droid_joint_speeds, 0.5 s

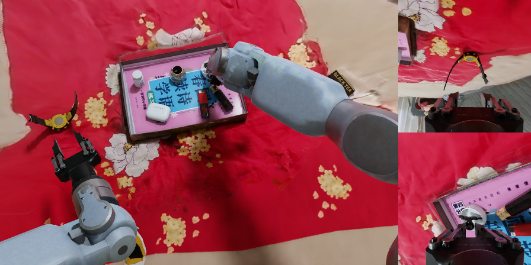R joints 40 85 -109 52 -96 27 14, 769 -32 38, 54 14 -83, -81 37 -46, 17. L joints 131 34 -77 -123 69 26 76, 560 320 158, 82 37 -43, -41 91 0, 41. Camera 184 75 1030, 37 -5 -93, -13 -99 0

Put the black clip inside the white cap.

[0.01, 0.00, 0.00, -0.01, -0.01, 0.01, 0.02, 0.77, 0.00, 0.00, 0.00, 0.00, 0.00, 0.00, 0.00, 0.59]
